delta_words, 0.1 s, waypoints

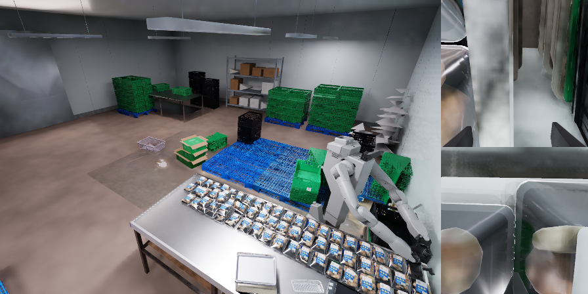R 1572 1678 1006, 41 89 -21, -52 4 -85, 0. L 1683 1680 1176, -2 100 -2, 55 3 84, 53. Base. Camera 1727, 0 45 89, 100 0 0

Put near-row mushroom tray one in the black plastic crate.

R left 1 down 4 near 2 tipleft 1 L left 1 near 1 ccw 1 open 1 B500500500
